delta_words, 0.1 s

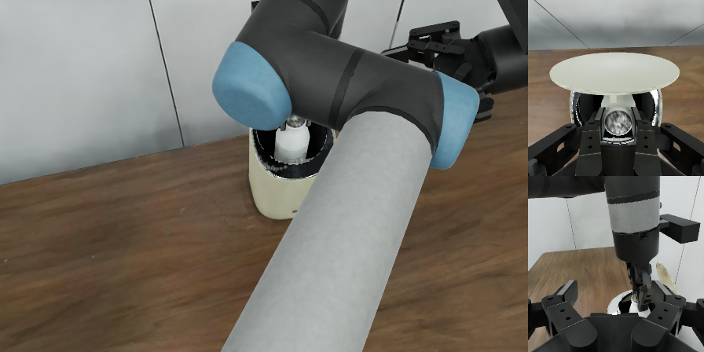R 152 492 420, -96 26 -10, -10 4 99, 82. L 43 602 461, -2 99 11, 97 -1 23, 29. Camera 780, 0 86 52, 100 0 0

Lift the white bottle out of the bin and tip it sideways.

R right 5 up 5 away 5 tipnear 1 ccw 3 tipleft 3 L left 3 up 9 near 2 tipaway 0 close 29
